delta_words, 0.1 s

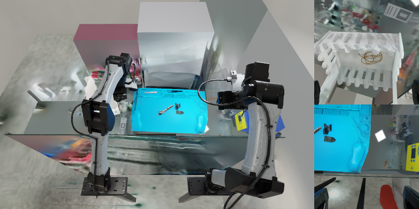R 288 580 380, -2 89 46, 100 1 3, 80. L -221 738 548, -32 94 10, 26 19 -95, 97. Camera 886, 0 84 54, 100 0 0

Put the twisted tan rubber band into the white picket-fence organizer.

R right 0 tipaway 0 close 1 L left 3 up 4 away 3 tipaway 1 ccw 2 open 1
